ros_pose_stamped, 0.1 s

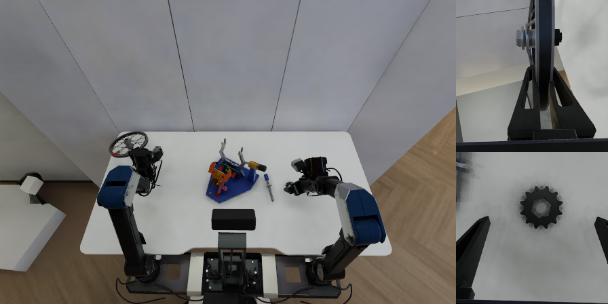R 320 -263 52, 44 23 -87, 46 -89 0, 97. L 448 443 97, 75 59 -28, -24 -15 -96, 12. Camera -139 4 951, 57 2 -82, 2 -100 -1
right_pose: {position: {x: 0.3199, y: -0.2631, z: 0.0524}, orientation: {x: -0.938, y: -0.230, z: -0.251, w: 0.061}}
right_gripper: {position: 0.0966}
left_pose: {position: {x: 0.4483, y: 0.4431, z: 0.0968}, orientation: {x: -0.714, y: 0.360, z: -0.254, w: 0.544}}
left_gripper: {position: 0.0118}

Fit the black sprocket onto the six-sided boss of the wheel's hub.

right_pose: {position: {x: 0.3198, y: -0.2631, z: 0.0523}, orientation: {x: -0.938, y: -0.230, z: -0.251, w: 0.061}}
right_gripper: {position: 0.0968}
left_pose: {position: {x: 0.4460, y: 0.4424, z: 0.0973}, orientation: {x: -0.713, y: 0.362, z: -0.255, w: 0.543}}
left_gripper: {position: 0.0000}
